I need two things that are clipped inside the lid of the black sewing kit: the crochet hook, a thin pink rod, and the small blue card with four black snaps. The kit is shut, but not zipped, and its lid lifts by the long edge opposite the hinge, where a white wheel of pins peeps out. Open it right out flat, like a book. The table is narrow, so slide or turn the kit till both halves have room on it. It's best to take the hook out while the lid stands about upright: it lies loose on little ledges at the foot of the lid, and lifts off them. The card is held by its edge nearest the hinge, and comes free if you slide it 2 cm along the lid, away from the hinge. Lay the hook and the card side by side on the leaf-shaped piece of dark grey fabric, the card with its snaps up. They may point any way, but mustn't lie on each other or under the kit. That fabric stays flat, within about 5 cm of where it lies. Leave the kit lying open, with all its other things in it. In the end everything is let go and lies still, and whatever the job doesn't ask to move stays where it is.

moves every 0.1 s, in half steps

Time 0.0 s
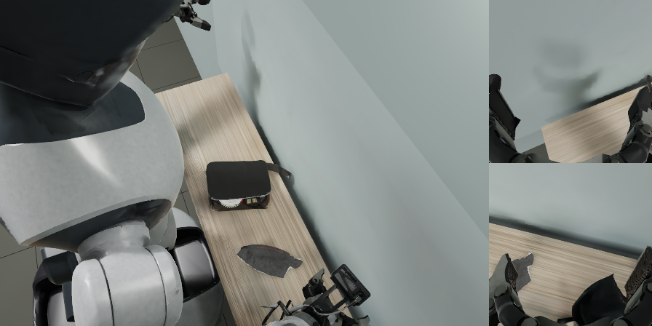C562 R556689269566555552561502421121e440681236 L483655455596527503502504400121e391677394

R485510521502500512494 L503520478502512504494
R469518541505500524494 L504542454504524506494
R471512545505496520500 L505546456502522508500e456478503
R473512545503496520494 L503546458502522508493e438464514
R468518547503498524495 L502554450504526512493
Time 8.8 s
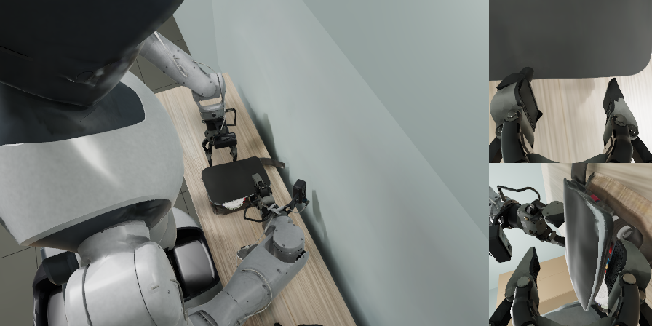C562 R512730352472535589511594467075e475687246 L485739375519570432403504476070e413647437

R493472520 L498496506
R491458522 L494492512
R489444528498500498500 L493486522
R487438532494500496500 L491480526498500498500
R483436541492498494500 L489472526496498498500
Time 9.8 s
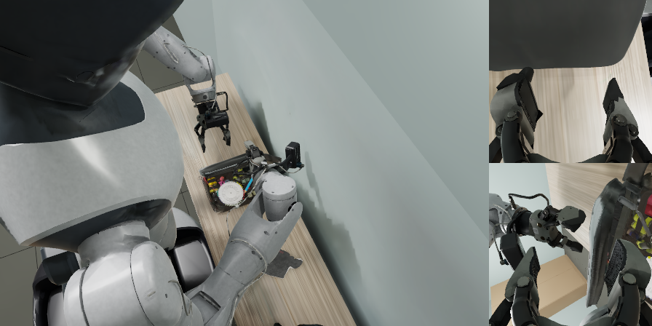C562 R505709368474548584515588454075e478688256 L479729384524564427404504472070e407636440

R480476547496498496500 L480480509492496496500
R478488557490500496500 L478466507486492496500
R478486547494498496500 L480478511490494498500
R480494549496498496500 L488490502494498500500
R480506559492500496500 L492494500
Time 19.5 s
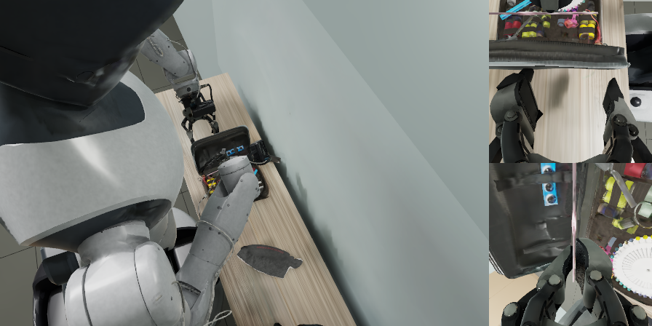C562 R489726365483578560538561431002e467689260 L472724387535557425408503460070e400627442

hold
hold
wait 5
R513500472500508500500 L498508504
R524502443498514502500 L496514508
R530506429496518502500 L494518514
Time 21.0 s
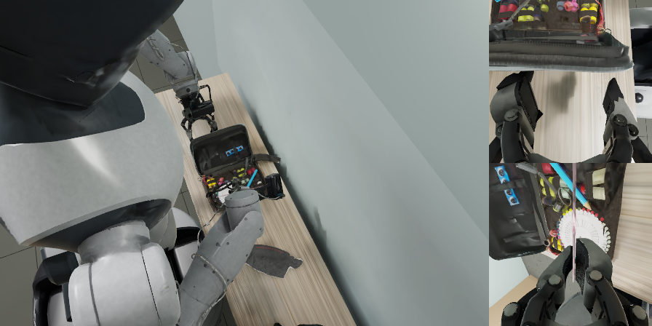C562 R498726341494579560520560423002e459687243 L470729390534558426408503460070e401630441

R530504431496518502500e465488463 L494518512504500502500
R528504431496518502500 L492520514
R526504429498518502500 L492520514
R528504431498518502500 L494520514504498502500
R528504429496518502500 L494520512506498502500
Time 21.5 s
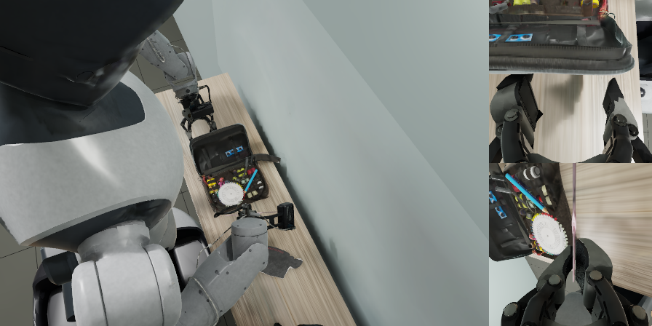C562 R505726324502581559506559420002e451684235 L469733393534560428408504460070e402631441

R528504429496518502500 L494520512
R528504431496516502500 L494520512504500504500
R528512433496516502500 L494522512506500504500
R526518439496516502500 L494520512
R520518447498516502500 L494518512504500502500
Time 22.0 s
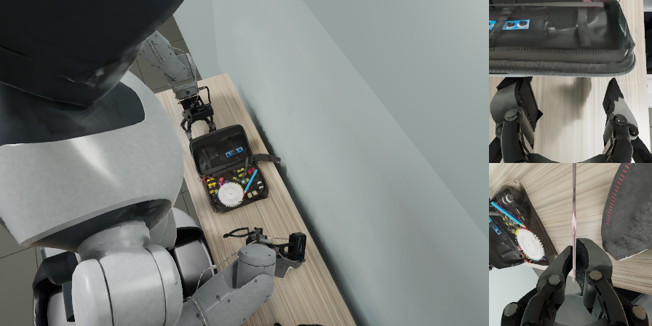C562 R512728308509582556493557418002e445680229 L468737396533563430408504460070e403633441

R511512468498510502500e480494503 L496512508
R507514476498508502500 L496510506504500502500
R509516478500508502500 L496512508
R507516476500508502500 L496510508
R505514482 L496510506502500502500
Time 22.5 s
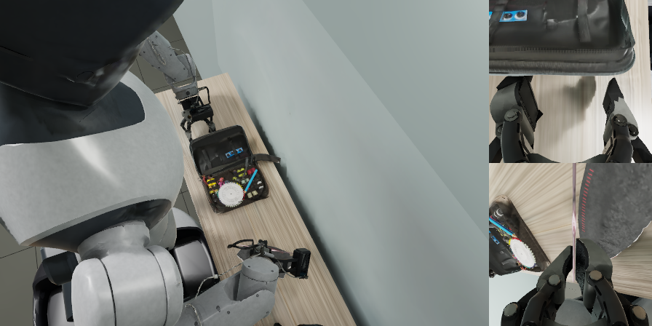C562 R514731302512583555486556418002e441679230 L467739397533564431408503460070e403633441

R504510486498504502500 L496508506
R506508488 L498506504
R506508490500504500500 L498506506504500502500
R504508490 L498506504
R502508490500504500500 L498504502
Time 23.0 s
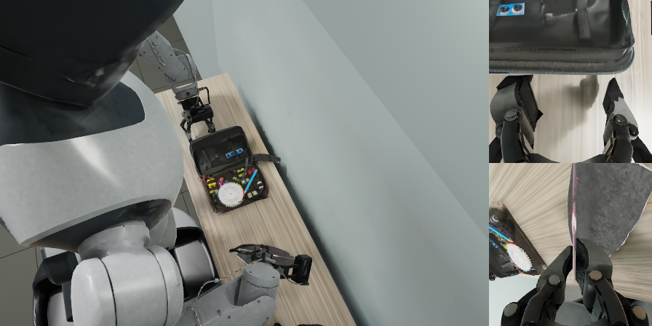C562 R515733299513583554484556418002e440679230 L467740398532566432408503460070e403633441

R504508490 L498504504
R502506494 L500504504
L500504504
hold
hold
R500516500500502502490 L498502506
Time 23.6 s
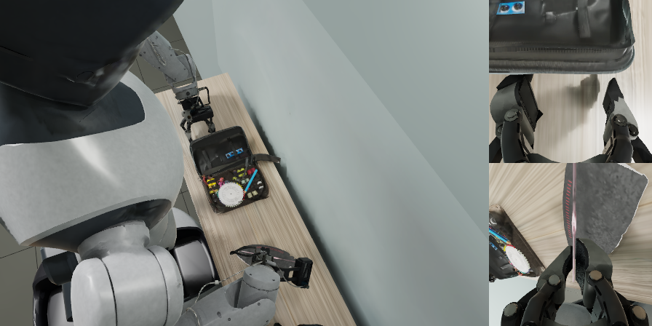C562 R515735298514583554483555419002e440679230 L467741398532566432408503460070e403634441

R502532498 L496502510502500500500
R502534500 L494500512504500502500
R502528502 L494500514
R500520504 L496498512
R500514504 L496500512502500500500
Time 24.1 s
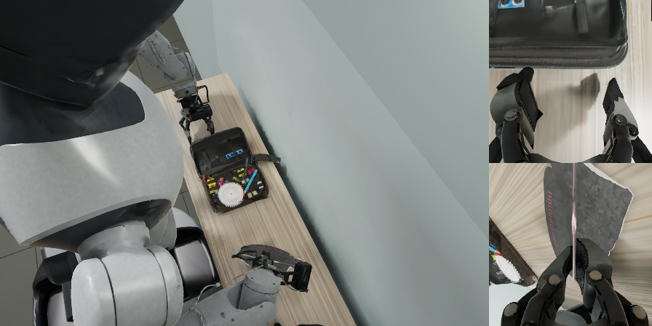C562 R516741297514584553482555418002e440679231 L466741400531567433408503461070e403633441

R498506506500500500514 L497500516504498502500
R500502506500500500505 L497498516506498502500
R500500504500500500505 L500484512508500502500
L504474508508500504500
R500484500 L508466508510500504500
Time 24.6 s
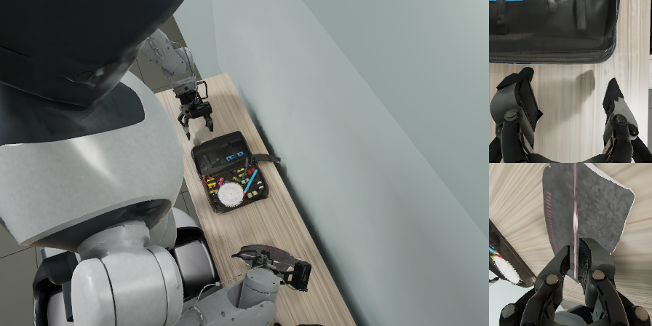C562 R516742297514584553481555419008e440679232 L465739403529572437408502460070e401629441

R500466500 L506466510512500504500
R502456498 L508464508512500502500
R504454496 L508464508512500504500
R504472496 L506476504506500502500
R502492496 L506490502
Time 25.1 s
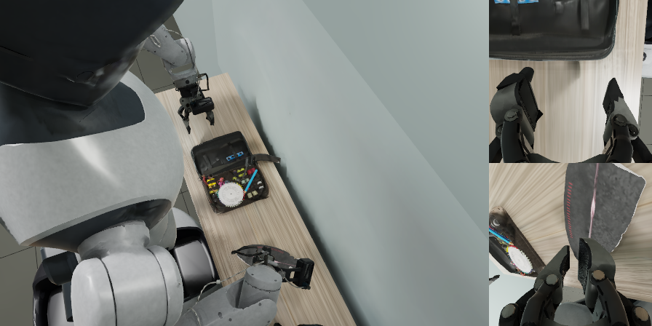C562 R516733298514583554481555419009e441679230 L466732405527578444408503461070e398623442

hold
hold
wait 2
R501496530502488500500 L518498491508500502500
R500492560502476500500 L535496483514500506500
R502492558502478498500 L537490477510502504500
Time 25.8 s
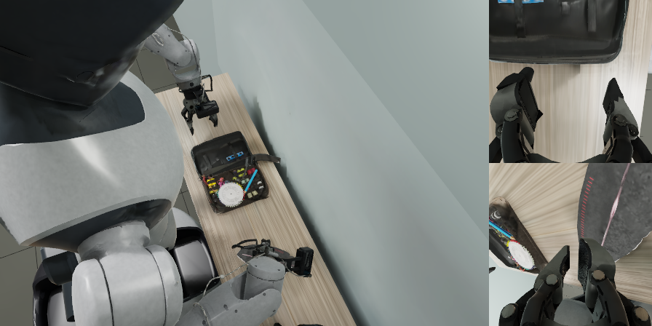C562 R516733304509583555489556418009e446681230 L469732403524583449408503461070e399624442

R504492558502476498500 L539492479510502504500
R500494568502472500500 L541496479514502506500
R504492558504478500500 L537492475510502502500
R504492558504478500500e568510510 L535494475510502504500
R502492566502472500500e581508515 L539500477514500506500
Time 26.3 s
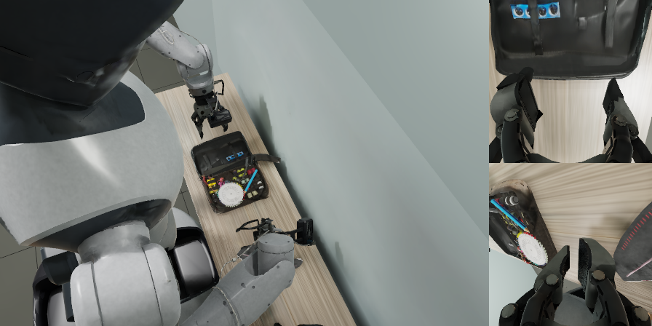C562 R516731319496582558506558419009e461684234 L478732399519590460408503461070e405628442

R504494554500476498500 L537496475510502502500
R504492556502478498500 L533500475508502502500
R500492568502472500500 L537508473512500506500
R502492560502478500500e573496524 L533506473508502504500
R502494560502482500500e569492524 L531508473508502502500
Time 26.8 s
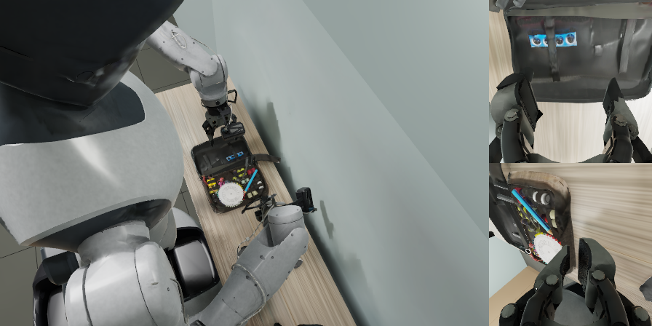C562 R517730334484581557523559423009e477685241 L486733393516594469407503462070e414636441

R500502554500480498500 L529514479510500504500
R496498556502482498500 L527512473506500504500
R492500548502490500500 L523510481506500504495
R489504538e527494515 L518508485506500502495
R487506530e526492507 L516506487504500502500
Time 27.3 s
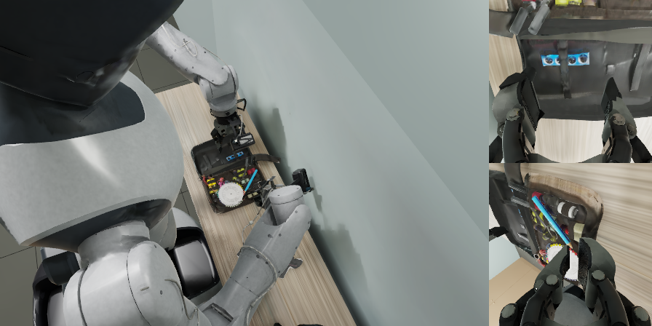C562 R515730345479580557530560426009e485685248 L491735389514596474407503462066e421641439

R493508518 L510506490
R493506516 L510504492504500502500
R493504516 L506504496
R494504514 L506502494
R494504514e516494503 L506504496
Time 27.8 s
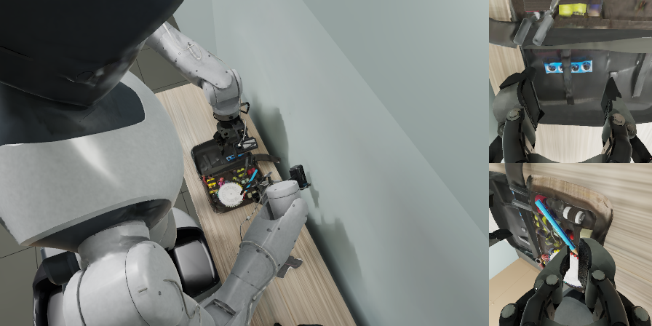C562 R514731349479580556530560426009e487685250 L493737387513596477407503463066e424643438

R494502514e518494503 L506504496502500500500
R496504508498496500500 L506504496
R498504506 L504502498
R498500506
R496500504
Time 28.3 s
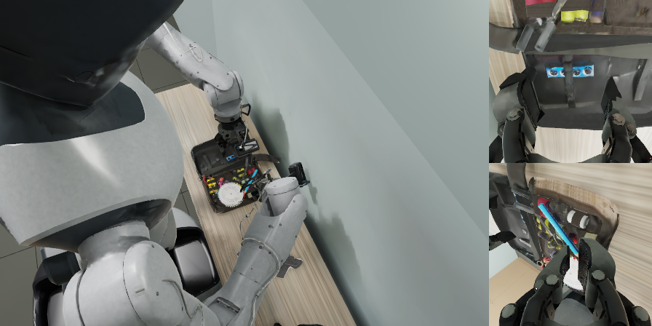C562 R514732351479581555531559426009e489684251 L494737386513597477407503463066e425644438

R496500502
R496500502
R496500502
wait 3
R500504500 L500506500
R500508500 L500510498
R500510500 L500512498
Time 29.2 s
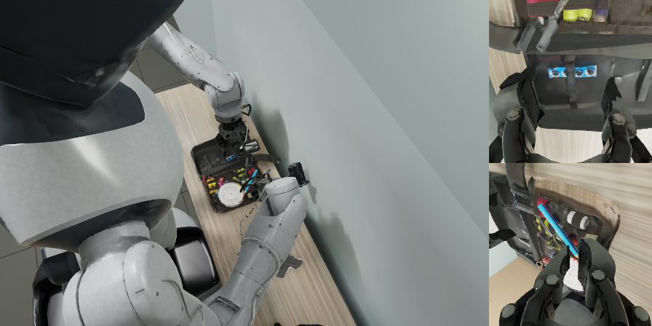C562 R513733351478580555531559426009e489684251 L495738386513597478407504463066e426644437

R500506500 L498508498
R498508498 L498510498
R498510498 L498512496
R498512498 L498514496
R498506500 L498508498
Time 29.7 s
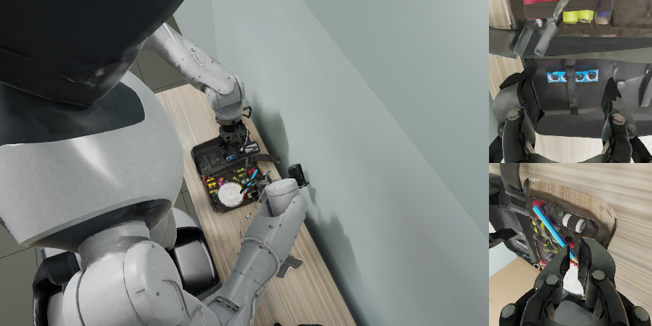C562 R514735351478580555531559426009e488684251 L495740386513597478407504463066e426645437

R498506500 L498508498
R500510498 L498512498
R500512498 L498514498500500502500
R498508498 L496510498
R498508500e504498494 L498508498
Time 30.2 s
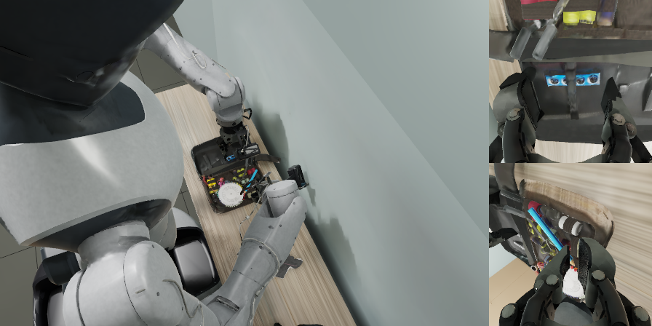C562 R513736351478580556531560426009e488684251 L495742386512597478407504463066e427646436

R498512500e504498494 L498508498
R500500500 L500500500
R500500500 L500500500
hold
hold
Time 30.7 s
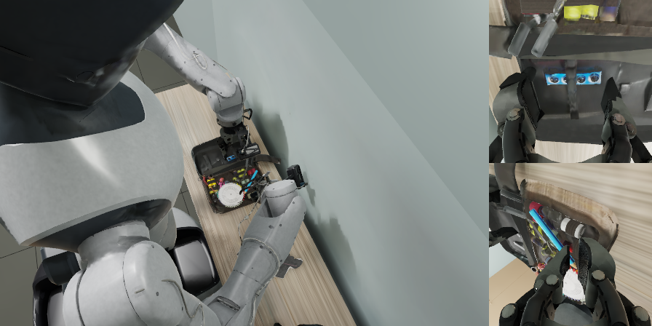C562 R513737351478580555531560426009e489684251 L495743386512597478407503463066e427647436

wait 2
R500504498 L500500498
R500504496 L498500498500502498500
R502504494500502500500 L496502498
R502504494 L494504498
R502502496 L496506498
L496506498
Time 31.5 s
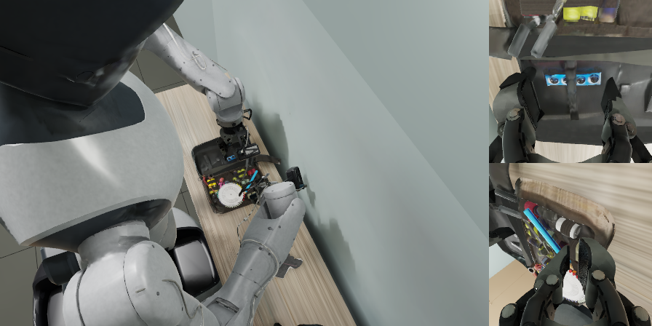C562 R513738350478580555531559426009e488684250 L495743386513597478407504463066e427647436

R504498500 L496506498
R504498500 L496508498
R504498500 L498508500
L496508500
L496508500
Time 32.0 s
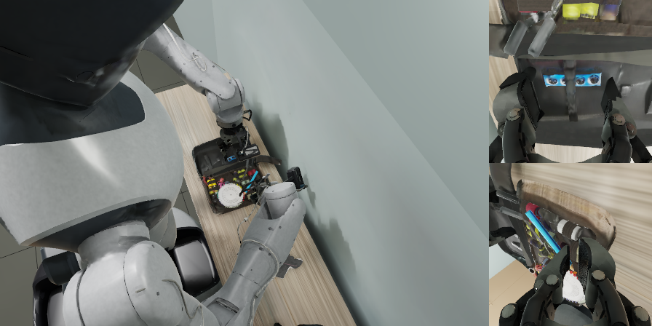C562 R513738350479580556531560426009e488684250 L495744386513597478407504463066e427647436

L496508498
L498506498
L498504500
L500500500
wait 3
L500500500500500500494
L500500500500500500494
L500502500500500500489
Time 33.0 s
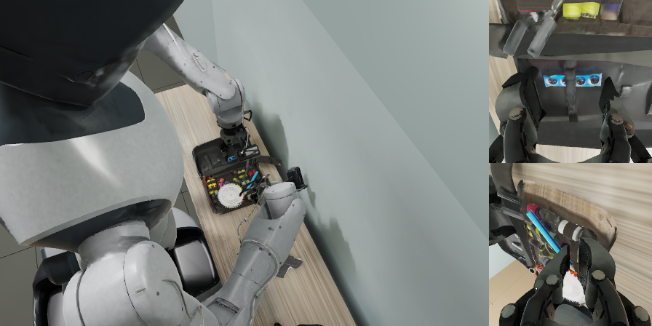C562 R513738350479580556531560426009e488684250 L495744386513597478407504463060e427647436

L498502500500500500489
L498502500500500500489
L498502500500500500490
L498502500500500500494
L498502500500500500494
